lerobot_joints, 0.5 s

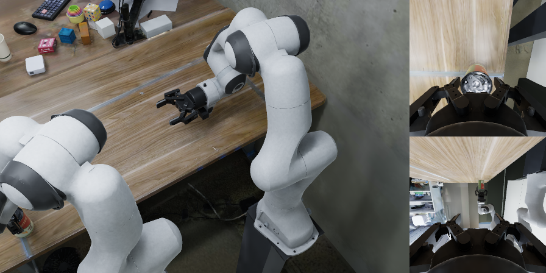R joints -6 25 -6 -133 80 83 -23, 454 -83 181, 0 100 0, -100 0 0, 85. L joints 0 12 30 -141 -12 151 85, 411 495 79, 0 0 -100, -100 1 0, 85. Camera -365 275 1264, 49 -32 -81, -54 -84 0
{"right_j1.pos": -5.8, "right_j2.pos": 25.1, "right_j3.pos": -6.1, "right_j4.pos": -132.6, "right_j5.pos": 80.5, "right_j6.pos": 83.2, "right_j7.pos": -23.1, "right_grip.pos": 100, "left_j1.pos": -0.4, "left_j2.pos": 11.9, "left_j3.pos": 30.1, "left_j4.pos": -141.2, "left_j5.pos": -12.4, "left_j6.pos": 150.7, "left_j7.pos": 85.2, "left_grip.pos": 100}

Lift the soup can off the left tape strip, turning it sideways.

{"right_j1.pos": -5.8, "right_j2.pos": 25.1, "right_j3.pos": -6.1, "right_j4.pos": -132.6, "right_j5.pos": 80.5, "right_j6.pos": 83.2, "right_j7.pos": -23.1, "right_grip.pos": 100, "left_j1.pos": 0.1, "left_j2.pos": 13.6, "left_j3.pos": 29.2, "left_j4.pos": -141.2, "left_j5.pos": -14.0, "left_j6.pos": 152.6, "left_j7.pos": 86.2, "left_grip.pos": 53}
